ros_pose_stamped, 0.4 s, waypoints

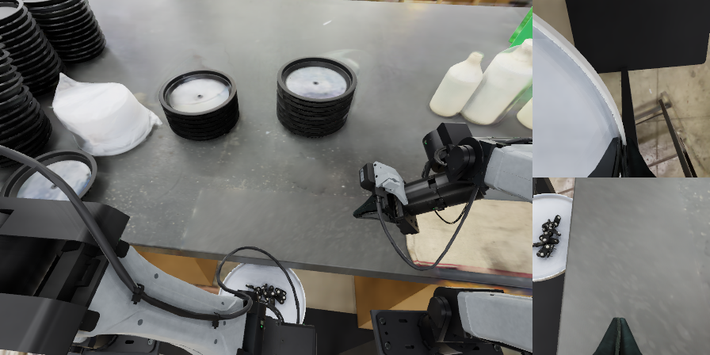R 195 -181 108, 8 72 -69, 99 -11 -1, 0. L -24 31 -49, 0 0 -100, -98 18 0, 4. Camera -68 -8 577, 60 2 -80, 2 -100 -2
right_pose: {position: {x: 0.1947, y: -0.1813, z: 0.1080}, orientation: {x: -0.686, y: -0.610, z: -0.293, w: 0.266}}
right_gripper: {position: 0.0000}
left_pose: {position: {x: -0.0235, y: 0.0309, z: -0.0492}, orientation: {x: 0.640, y: -0.768, z: -0.001, w: 0.002}}
left_gripper: {position: 0.0040}

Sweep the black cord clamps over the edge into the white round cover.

right_pose: {position: {x: 0.1947, y: -0.1813, z: 0.1079}, orientation: {x: -0.687, y: -0.610, z: -0.293, w: 0.267}}
left_pose: {position: {x: -0.0710, y: 0.0419, z: -0.0192}, orientation: {x: 0.654, y: -0.756, z: -0.010, w: -0.011}}
left_gripper: {position: 0.0000}
